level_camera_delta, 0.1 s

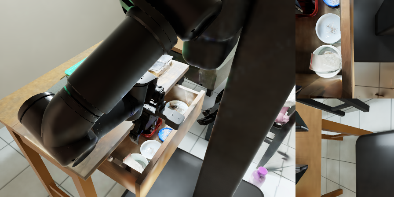R 264 782 742, -55 75 37, -56 0 -83, 57. L -15 649 527, -9 100 -3, -55 -8 -83, 107. Camera 642, 0 66 75, 100 0 0

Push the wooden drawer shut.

R500500500500500500501 L499498500500500500499
